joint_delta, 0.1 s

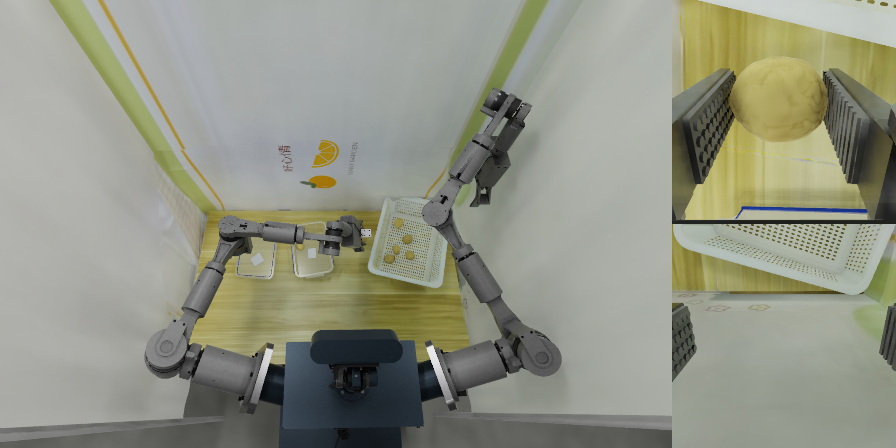R joints -158 -100 -14 -65 93 -129 52, 475 -383 409, -1 1 -100, 100 0 -1, 81. L joints 4 94 -17 -81 -60 71 -9, 459 -77 142, 31 -32 -90, -95 -2 -32, 42. Camera -97 45 1324, 46 -2 -89, -2 -100 1

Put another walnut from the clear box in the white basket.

L499560513577564437516485
